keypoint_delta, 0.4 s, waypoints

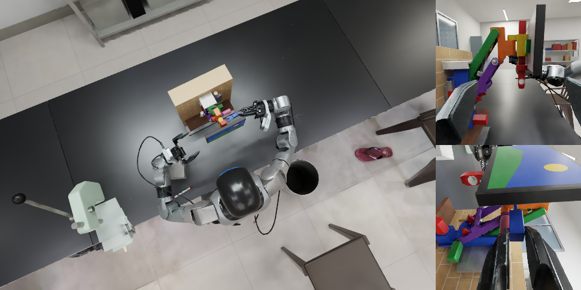R 76 928 332, -97 -1 -23, 1 -100 2, 13. L -106 962 224, 79 -42 44, 50 2 -87, 82. Camera 1189, -1 98 22, 100 1 0

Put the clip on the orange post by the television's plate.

R491500498501492499500518498 L501500499503500496500500505
